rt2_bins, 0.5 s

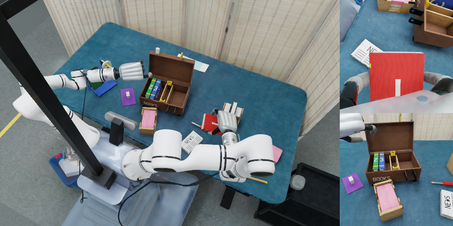R 345 -287 172, 8 60 -80, 94 23 26, 76, tips -5 79 139, -13 143 153, -15 87 76, -34 78 72, -51 80 66. L 440 99 223, 60 -30 -74, 9 -90 44, 38, tips 3 89 127, 20 124 150, 21 87 84, 37 78 73, 54 80 67. Camera -237 -341 1155, 48 22 -85, 42 -91 1

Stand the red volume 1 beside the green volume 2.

0 153 157 141 144 144 99 186 128 128 128 128 128 128 128 128 128 128 128 128 128 128 128 94 100 141 112 115 156 137 128 127 129 128 129 128 128 128 128 128 128 128 128 128 128
